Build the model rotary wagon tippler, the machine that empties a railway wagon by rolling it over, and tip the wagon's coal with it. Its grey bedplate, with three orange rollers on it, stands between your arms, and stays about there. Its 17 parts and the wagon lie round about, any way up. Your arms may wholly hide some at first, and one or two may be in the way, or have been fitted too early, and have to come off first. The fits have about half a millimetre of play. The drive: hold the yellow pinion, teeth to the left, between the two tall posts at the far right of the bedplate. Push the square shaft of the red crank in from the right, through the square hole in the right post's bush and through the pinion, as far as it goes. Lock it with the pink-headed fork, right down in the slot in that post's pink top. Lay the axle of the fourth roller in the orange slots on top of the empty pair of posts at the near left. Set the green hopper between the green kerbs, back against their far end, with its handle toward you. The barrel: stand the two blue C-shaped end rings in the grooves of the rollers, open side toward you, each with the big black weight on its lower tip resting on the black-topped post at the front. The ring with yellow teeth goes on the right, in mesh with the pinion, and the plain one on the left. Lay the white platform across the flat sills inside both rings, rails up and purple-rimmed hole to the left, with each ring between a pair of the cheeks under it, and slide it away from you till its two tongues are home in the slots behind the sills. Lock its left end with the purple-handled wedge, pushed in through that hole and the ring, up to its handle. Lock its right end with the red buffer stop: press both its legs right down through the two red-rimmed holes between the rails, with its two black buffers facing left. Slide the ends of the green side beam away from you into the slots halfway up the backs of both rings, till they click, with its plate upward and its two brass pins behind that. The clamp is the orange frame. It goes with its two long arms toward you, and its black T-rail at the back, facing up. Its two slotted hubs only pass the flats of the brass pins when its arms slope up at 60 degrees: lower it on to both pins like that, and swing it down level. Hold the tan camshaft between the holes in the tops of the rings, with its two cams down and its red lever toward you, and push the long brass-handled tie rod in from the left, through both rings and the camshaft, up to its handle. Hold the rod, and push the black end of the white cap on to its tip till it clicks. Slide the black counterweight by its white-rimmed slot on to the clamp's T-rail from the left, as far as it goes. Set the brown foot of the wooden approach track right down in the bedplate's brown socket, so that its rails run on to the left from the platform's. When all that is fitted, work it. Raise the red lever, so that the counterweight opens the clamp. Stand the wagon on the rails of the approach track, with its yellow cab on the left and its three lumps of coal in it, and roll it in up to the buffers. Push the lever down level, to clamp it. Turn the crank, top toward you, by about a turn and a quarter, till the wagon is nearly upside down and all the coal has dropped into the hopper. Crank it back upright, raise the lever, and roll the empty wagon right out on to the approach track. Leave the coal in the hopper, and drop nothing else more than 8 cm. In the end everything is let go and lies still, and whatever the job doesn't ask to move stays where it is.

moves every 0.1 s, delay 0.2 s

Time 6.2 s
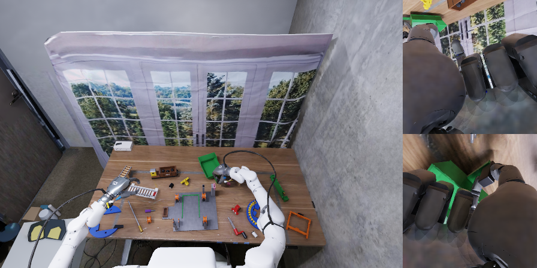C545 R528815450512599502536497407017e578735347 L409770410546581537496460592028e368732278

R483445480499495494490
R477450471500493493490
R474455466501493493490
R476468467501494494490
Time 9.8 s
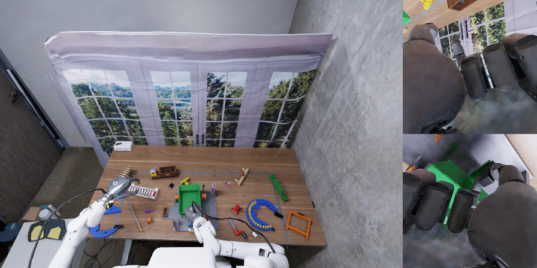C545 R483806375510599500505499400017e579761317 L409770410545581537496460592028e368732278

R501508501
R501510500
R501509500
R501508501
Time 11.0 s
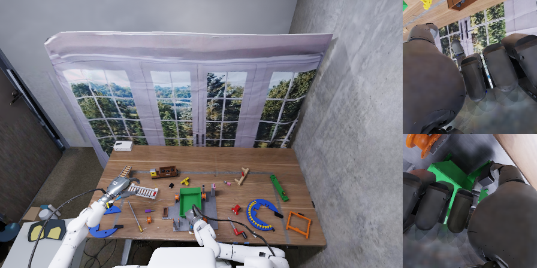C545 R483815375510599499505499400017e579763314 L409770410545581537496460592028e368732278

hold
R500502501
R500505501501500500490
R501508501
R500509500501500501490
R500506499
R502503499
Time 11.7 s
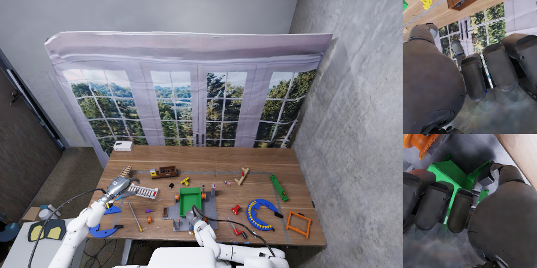C545 R483816376510600501505501400017e579763313 L409770410545581537496460592028e368732278

R501501500
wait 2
R501503501
R501505501
R501507500
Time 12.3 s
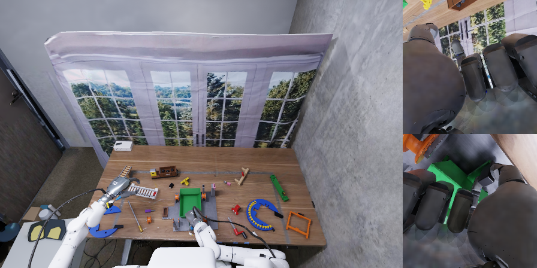C545 R483818376509600501505501400017e580763312 L409770410545581537496460592028e368732278

R501507501
R500505502
R500503504
R499501506
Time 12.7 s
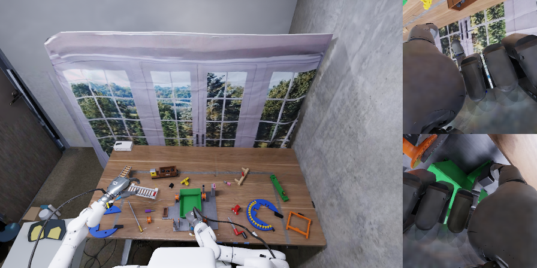C545 R483820376509600501505501400017e580763311 L409770410545581537496460592028e368732278

R500500507
R500500505
R500500503
R500500502
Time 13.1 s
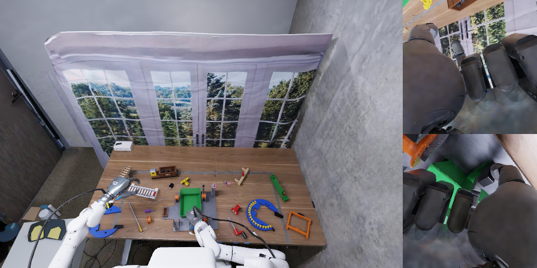C545 R483821378509600501505501400017e579763312 L409770410545581537496460592028e368732278

R500500502
R500500502
R500500502
R500500502
R500500502
R500500502
R500500502
R500500502
R500500502
R500500502
R500500502500500500516
R500500502500500500516
R500500502500500500512
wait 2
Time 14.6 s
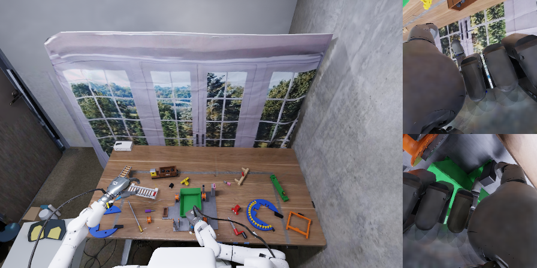C545 R483821378509600501505501400028e579763312 L409770410545581537496460592028e368732278

hold
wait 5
R499486500 L512507507503504505540
R498472500 L523514514506507510540
R496471501 L522513512505506508534
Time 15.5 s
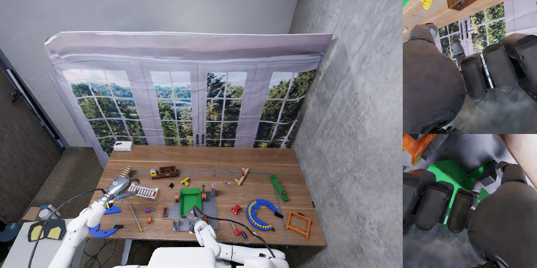C545 R484820378510600501505500400029e579763313 L409771410545581537498460591038e369733279

R500483486501502501500 L519513513505505507517
R505491471501503502500 L521516515506506509507
R503497465500502502500 L521514514505506508500
R511501466500505503509 L520513513505505507500
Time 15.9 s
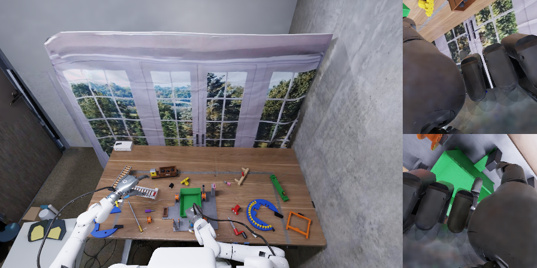C545 R484811376509600503503502400029e580763313 L418776415537584540512453587080e369735286

R517502467501509505509 L520512514506506508500
R521505464500510505505e510507451 L522513514505506508500
R523505465500511505500e510505445 L524514516506506509500
R529504470501513506500 L527516517507507510500
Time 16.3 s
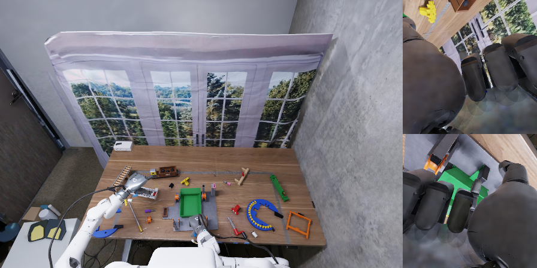C545 R489810365504600505493505400037e583765302 L426782421530585544525448582080e372739294

R524504477500511505500 L522513514505506508500
R524503480500511505500e508495456 L522512514505506508500
R526501481502513507500e508492451 L524515516507507510500
R525504482500511505500 L522512512505506507500
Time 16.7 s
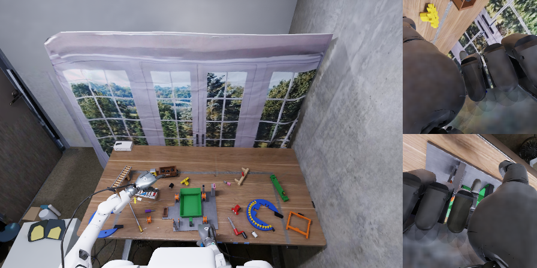C545 R499811355498600507477506403037e586765285 L435788427523584549539446575080e376743303

R524504484500511505500 L521512513505506508500
R528501488502513506500e507488465 L524515516507507510500
R522502488501510504500e504488463 L522512513505506507500
R512502491500505502500 L510506506502502503500
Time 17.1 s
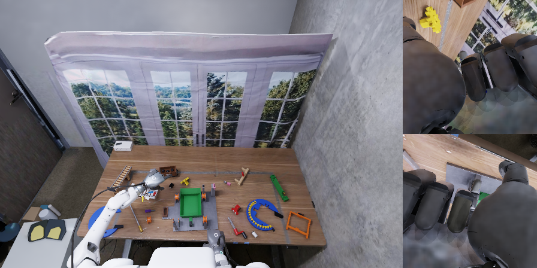C545 R509811351491599511460507409037e589762272 L444793433516582554553446566080e381746310

R503500497 L501502502
hold
L500502499
L500502499
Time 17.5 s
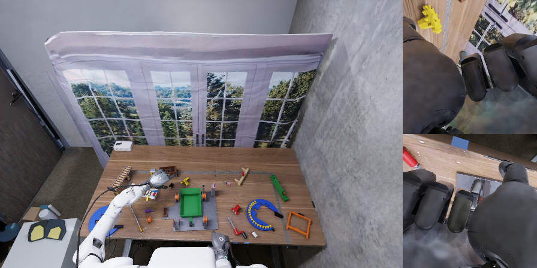C545 R513812348489599512454506411037e590760264 L448795436514581557558447562080e384747315

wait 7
R511500505501505502500 L511507507503504505500
R523501509502511505500 L522514514506507509500
R522501508501510504500e498493476 L523509513505506507500
R523500508501510504500e493492468 L521509515506506508500
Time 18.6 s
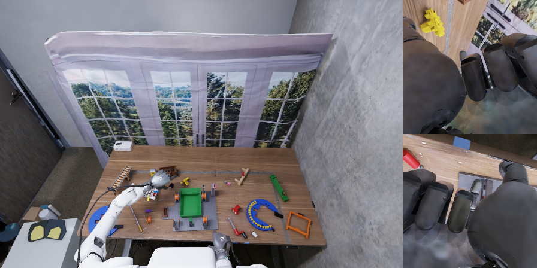C545 R516812349487598514450505414037e590759263 L450798437512580558563448559080e385748317

R528502509502513505500 L523513518507507510500
R526502507502511504500 L522510514505506507500
R524501508502511504500 L521510514505506507500
R527500510502513505500e478496467 L523513518507507510500
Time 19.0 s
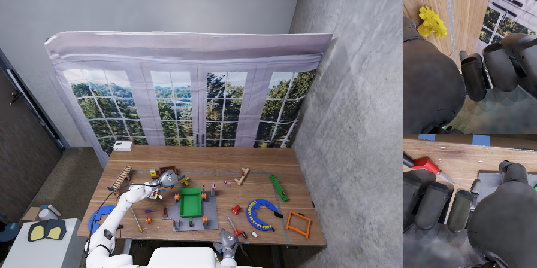C545 R525812353482597519437504422037e588756252 L459804442507577564574453548080e392749325

R523501509501511504500e477497469 L522510514506506508500
R529505506500512504500 L510503507502502503500
R532504510502514506500 L501499503
R524502507502510503500 L500498502
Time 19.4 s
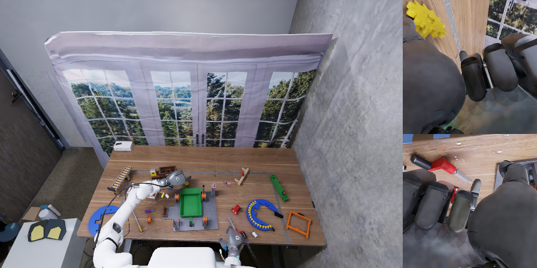C545 R533812357479595524426501432037e581755243 L467809447504572569582458539080e398748332

R522503506501509503500 L501497501
R521503507501510504500e478502488 L501497501
R523503507501510503500e477503489 L501497501
R514503503500506502500 L500498501
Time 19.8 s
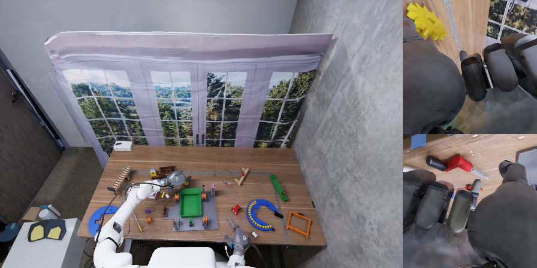C545 R542812361476592530417497444037e576755238 L467809448504572569582459539080e399748332

R511503503500505502500 L500498501
R511502504501505502500
R511502503501505502500
R510502502500505502500
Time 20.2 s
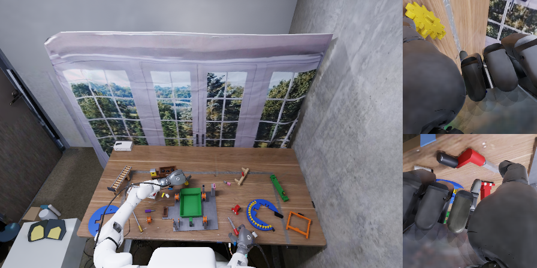C545 R548812363476591534413495452037e570755235 L467808448504572569582458539080e399748333

R508503502500504502500
R508502503500504501500
R508502503501504501500
R508502503501503501500
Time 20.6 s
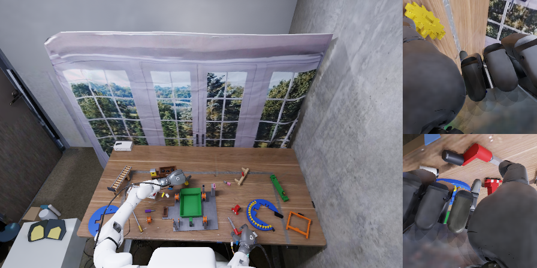C545 R551813364475590536410493457037e567756234 L467808448504572569582458539080e399748333

R505502501
R503502499
R500502499
R500502499
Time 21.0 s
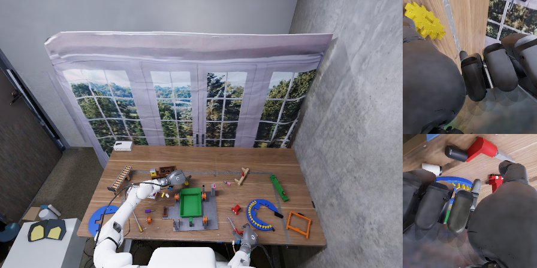C545 R553813365476589538409493459037e565756234 L467808448504572569582458539080e399748333

hold
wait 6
R498510501499501500500 L501512504
R496519502498502500500 L501521506500501500500
R496520503 L499524505499501501500
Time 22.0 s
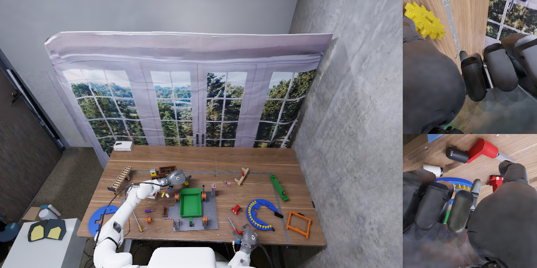C545 R553814365476589538409492460037e565757235 L467809448504572569582458539080e399748333

R496515504 L497520506
R497512504499500500500 L499514507500500501500
R497510503 L499512506
R498508503 L499511504499501501500
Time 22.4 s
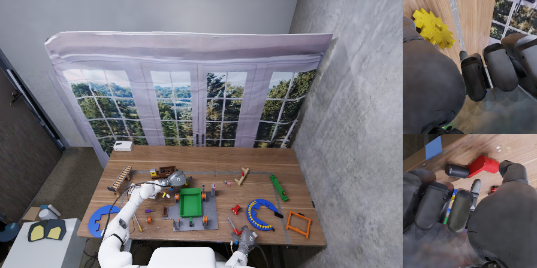C545 R552821365476590536408491461037e562759237 L468816451505573569582458538080e405748337

R499504502 L498507502
R499503503 L498505503
R499504504 L499507504
R498505504 L500507505
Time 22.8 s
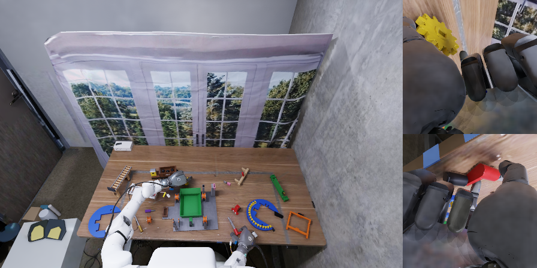C545 R551824366476591535408491461037e561760238 L468819452506573568583458538080e409747340

R498505503 L499507505
R498503503 L498505503
R499501501500500501462 L498504501500500501460
R499501501500500501462 L499502500501500501460
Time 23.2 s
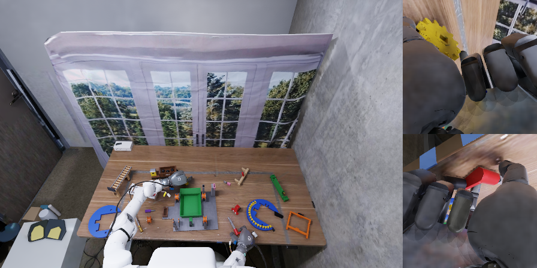C545 R551826367476591535408491462037e561761239 L468821454506573568583458538080e413746343

R500500501500501500487 L500501500501500501460
R500500500500500500487 L500502500500500501460
R500500500500500500487 L498503499500499501460
L499502499
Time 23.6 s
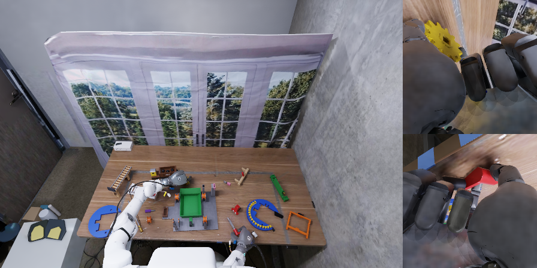C545 R551826367476590535408490462016e560762239 L468821454506573568583458537061e413746343

hold
hold
hold
R500483500 L499483500
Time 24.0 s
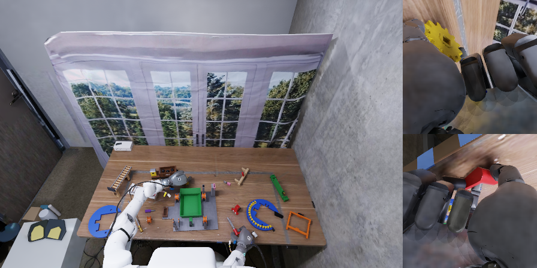C545 R550826367476590535408490462016e561761239 L468821454505573569583459537061e412746342

R500467500 L498465500
R498457515503493500490 L485451500499499499490
R499459526503487501490 L473449498498498498490
R504468532503485500490 L471457495495493498490
R505477532504485500490 L481462492492490498490
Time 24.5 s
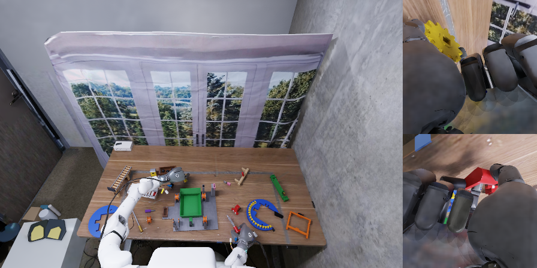C545 R550816369473591533411489456016e566761241 L463809453504575566582460541061e403745339

R505487525503489500490e522496512 L492471490493493498490
R508489527503488499490 L496473491492491497490
R504491532502484500490 L499476488489488497490
R509489537503482499490 L504477486489487497490
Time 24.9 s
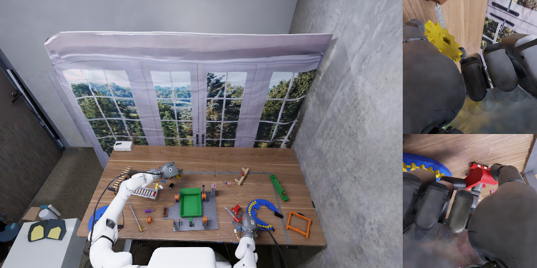C545 R550809380466589530421490439016e580759248 L455796450497582557575464555061e393743333

R510489538503482499490 L506479487489486497490
R511491538503483499490 L512482487488486496490e502508493
R510492538503483499490 L515483487488486496490e505507497
R509493538503483499490 L517486487488487497490
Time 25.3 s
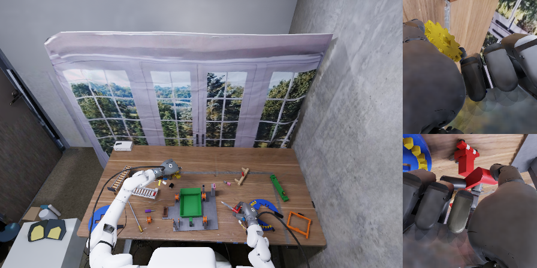C545 R550806393458588521440491420016e591756258 L456789445491591540560473575061e393746329

R509494539503483499490 L520488485488487496490
R508494539503482500490 L522489486488486496490
R507495539503482500490 L524489487488486496490
R507496539503483500490 L528490487488487496490
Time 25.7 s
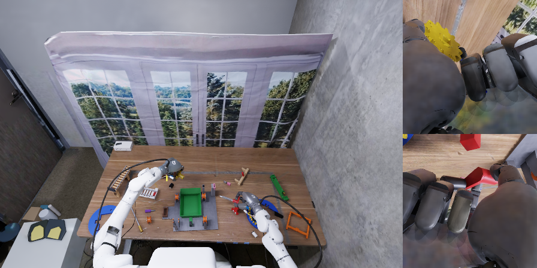C545 R552804406453587512463493407016e598754274 L462785439488597520541487590061e397750329

R505496539502483500490 L530491486488487496490
R505497540502482500490 L533491487488487497490
R505495541503482500490 L536491488488487497490
R496495530502490500490 L539492489490488497490
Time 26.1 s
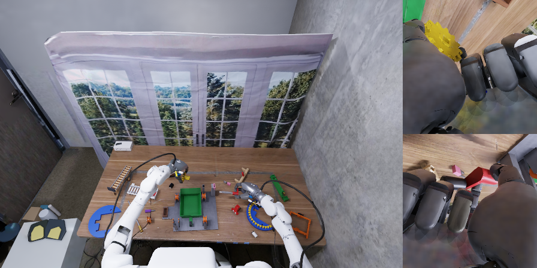C545 R553804420450587502489496401016e600752296 L471783434491600498521503598061e408754332

R485494519501496500490 L539493490491489497490
R480498506501496500490 L533496492492492498490e519491516
R488500502 L532496495494494498490e515488517
R496499501 L530497497496495500490
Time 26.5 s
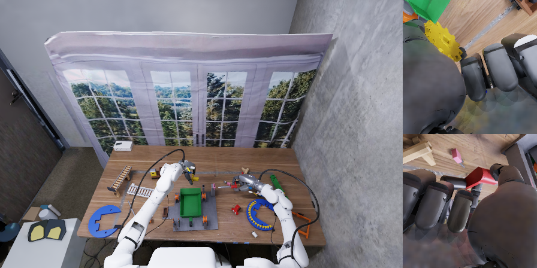C545 R550803429450587497503498400016e595750314 L486782429497598482504518598061e421755337

L530498496497497500490
L524498497498498499490
L516498499498498500490e505490510
L510502500e499491509
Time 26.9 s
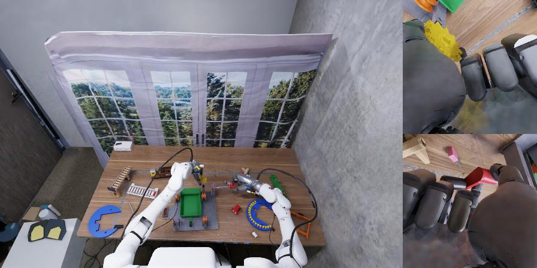C545 R549803430451587496504498400016e595750316 L497781427500597476498524597061e428751342

L506505502
L505507501
L505506500
L505506500e496496503
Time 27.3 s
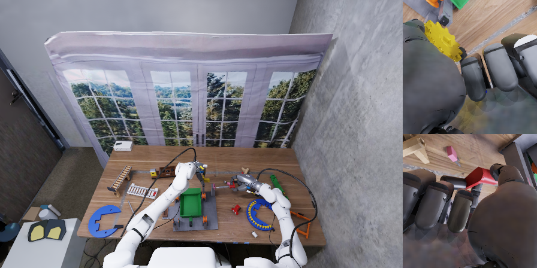C545 R548803430451587496504498400016e594750316 L501783427500597474496526596061e429749344

L505507500e494495504
L503505501
L503502501
L502501501
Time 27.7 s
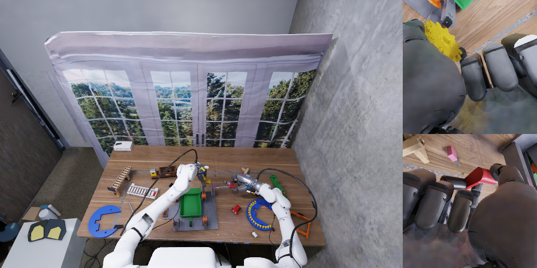C545 R548803430450587496504498400016e594750316 L503786427501596474496526596061e429749345

L502499501
L502498501
L501498501
L501498501
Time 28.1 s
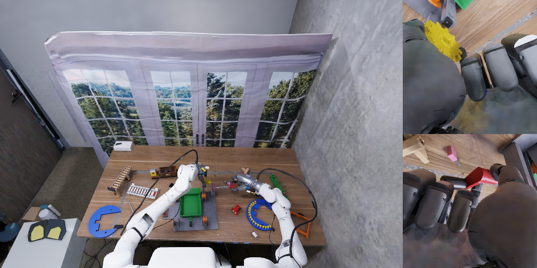C545 R548803430450587496504498400016e594750315 L503787427500597474496526596061e429749344

L501498501
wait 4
R497498500500501500490 L502507499501496499490
R495496500501502500490 L504515498503493498490
R493497499 L504523495501496499490
R493500499 L502524495
R496500500 L499514498e495501499
R496500500 L499514498e494500500
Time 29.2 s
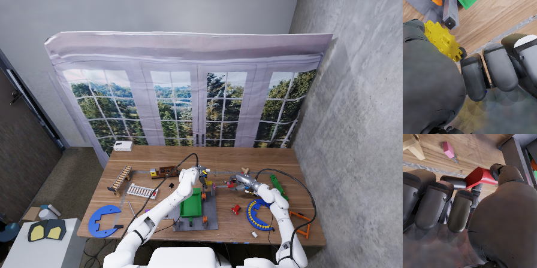C545 R546802430450587498503499400016e595751314 L505791427504597477491523597061e430752342

R496501499 L498513500
R495500499 L498513500
R496500499 L497510499
R497500500 L497512498
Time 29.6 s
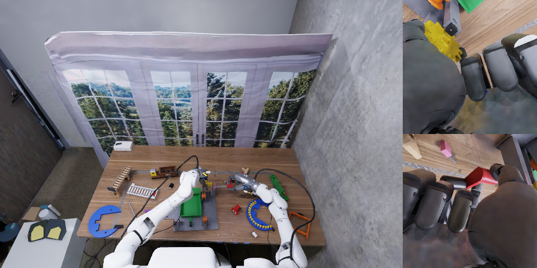C545 R544802430450587498503499400016e594752313 L505795427504597477491523597061e429752342

R497501499 L497515497
R497501499 L497517496
R497501499 L497518494
R496500499 L497519494
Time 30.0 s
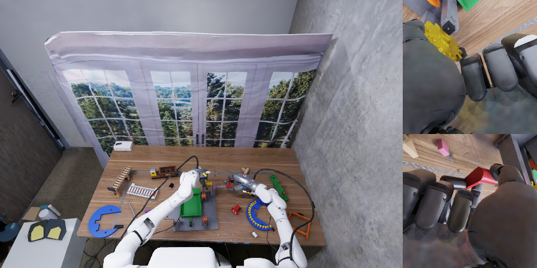C545 R543802430450587498502499400016e594752313 L505796428504598479491522597061e429752341

R497500499 L497517494e496501498
L498513494e496500499
L498508495
L498507495
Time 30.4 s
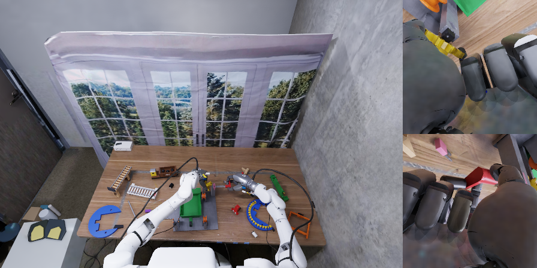C545 R542802430450587498502499400016e594752313 L505800428504597478491522597061e429753341

L498507495
L498507495
L498507495
L498507495
L498507495
L498507496
L498506496
L498506496
L498507496
L498507496
L499500497
L500493498498500503490
L500486498499500503490
L500481501
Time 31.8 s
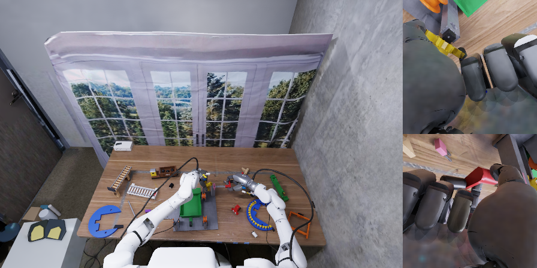C545 R542802429450587498502499400016e594752313 L505800427503597477491524597060e429752341

L505480503
L508482504
L510488503e503490509
L508493504e502491508
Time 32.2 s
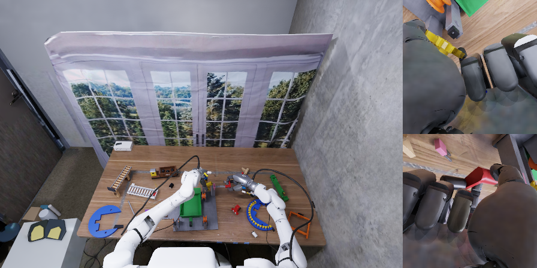C545 R542802429450587498502499400016e594752313 L506795426501597475491525596060e430750344

L504496504
L506495503
L509494504
L508493504
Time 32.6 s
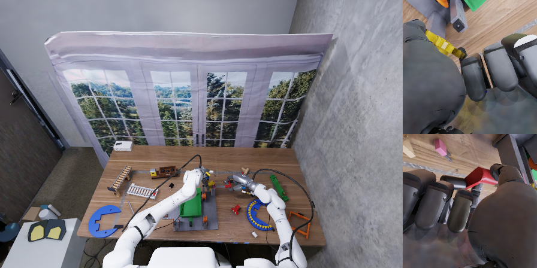C545 R542802429450587498502499400016e594752313 L508794426501597475490525596060e431748346

L510493504
L512493504e504493506
L511492503e502492506
L509492503503501499490
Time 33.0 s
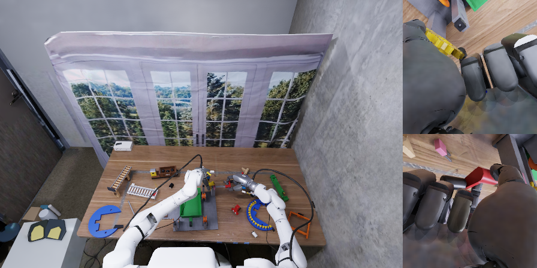C545 R542802429450587498502499400016e594752313 L509795426501597474489526596060e432747346

L507493503
L507493503
L506492503
L506492503
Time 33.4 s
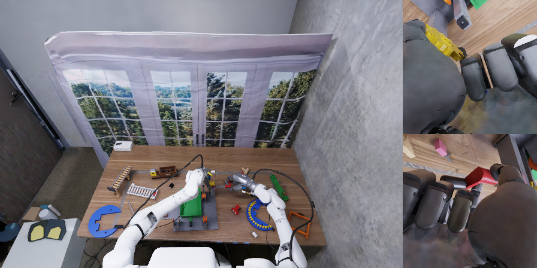C545 R542802429450587498502499400016e594752313 L510795426500597475489525596060e432746347

L506492503
L506492503
L506492503
L506492503
L506492503
L506492503
L506492503
L506492503
L508492503
L510491503
L511491503
L512490503
L512490503502502498490
L513489502502502498490
L513489502502502498490e503493505
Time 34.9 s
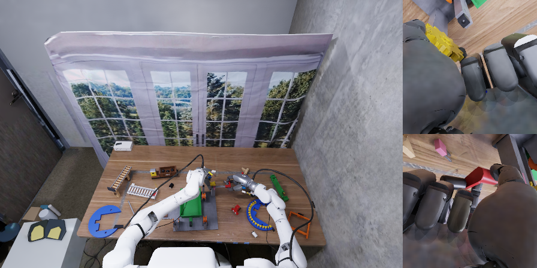C545 R542802429450587498502499400016e594752313 L510795426500597475488525596060e433745348

L512489502502502498490e502493505
L511489502503502498490
L511489502503502498490
L511489502502502498490
